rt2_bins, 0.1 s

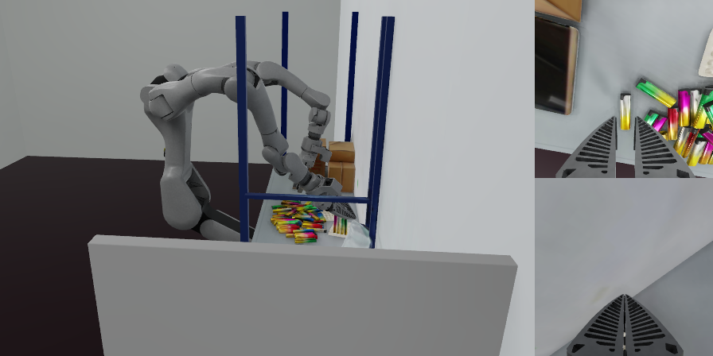R 680 -148 87, 72 20 -67, -34 -74 -59, 0. L 472 214 53, -24 -6 -97, 22 -98 0, 29. Camera 527 -1767 824, -9 93 -34, 99 10 0

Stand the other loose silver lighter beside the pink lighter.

0 128 128 128 128 128 128 255 127 128 126 129 128 128 193
